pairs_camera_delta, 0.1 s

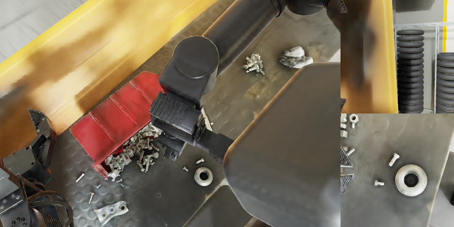R 15 97 763, -1 38 92, -48 81 -34, 10. L -318 15 558, -52 -63 57, 84 -51 20, 103. Camera 789, 0 -40 -92

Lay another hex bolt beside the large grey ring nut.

R: position x=+37 y=+11 z=-3 rotation rx=-0.5 ry=+3.1 rz=+6.4 grip=-10
